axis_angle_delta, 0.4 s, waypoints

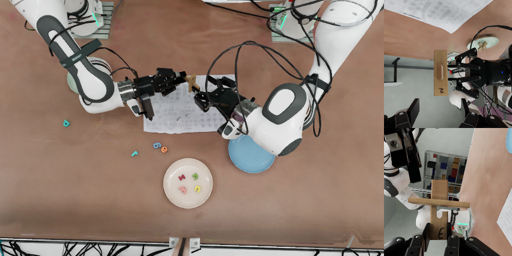R 421 -13 251, -32 95 -4, 15 1 -99, 27. L 482 52 314, -69 -63 -37, 64 -76 11, 66. Camera 876 25 1043, -31 0 -95, -1 100 0

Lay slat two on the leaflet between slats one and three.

right position: 0.0 0.0 0.0; gripper: 0.0
left position: -3.2 -2.7 -2.4; rotation: 0.71 0.53 0.46 1.6; gripper: 6.6
